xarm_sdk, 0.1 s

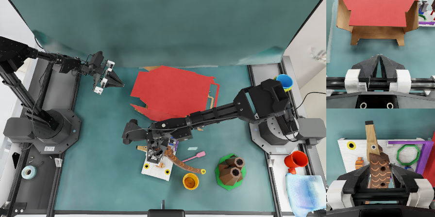R -92 23 79, 1 1 -100, 97 -24 0, 38. L 198 197 77, -23 -88 -42, -97 25 1, 0. Camera -304 -1 906, 42 1 -91, 0 -100 -1
right.set_servo_cartesian([-92.5, 23.3, 78.9, 179.8, -0.9, 75.9])
right.set_gripper_position(493)
left.set_servo_cartesian([198.1, 196.7, 76.7, 178.8, -64.9, -103.4])
left.set_gripper_position(0)

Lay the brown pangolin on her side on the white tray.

right.set_servo_cartesian([-92.5, 22.3, 72.6, 179.5, -0.4, 76.4])
right.set_gripper_position(0)
left.set_servo_cartesian([198.2, 197.0, 76.9, 178.9, -64.9, -103.6])
